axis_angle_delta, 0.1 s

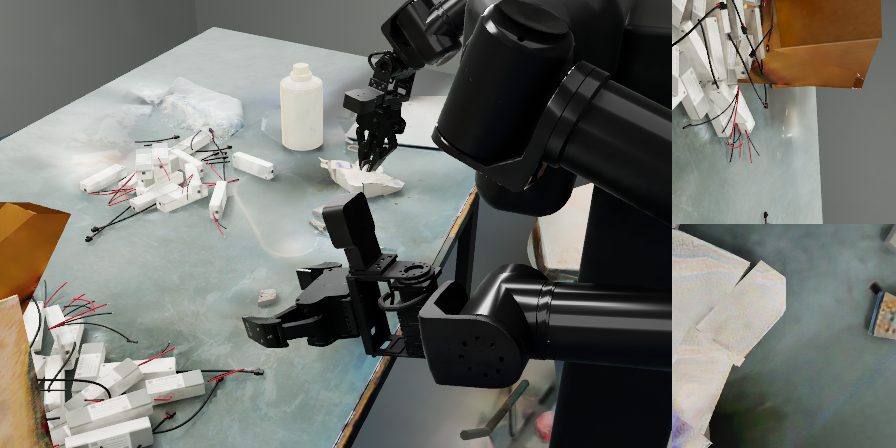R 371 -482 44, 20 15 -97, 95 -29 15, 9. L 255 230 199, 95 -15 -28, -15 -99 -1, 107. Camera -115 939 753, 32 -81 -49, -93 -37 0

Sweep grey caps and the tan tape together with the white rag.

right position: 0.5 1.2 0.1; rotation: 0.03 -0.04 -1.00 10.0; gripper: 0.0
